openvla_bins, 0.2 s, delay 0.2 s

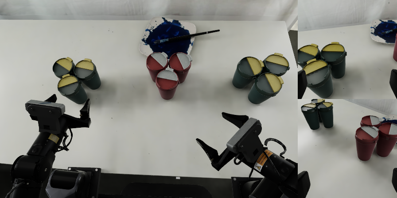R 179 84 587, -58 -42 70, 72 -66 21, 99. L -234 7 637, 13 -69 72, 99 13 -6, 99. Camera 843, -8 -38 -92

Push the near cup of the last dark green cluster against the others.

done
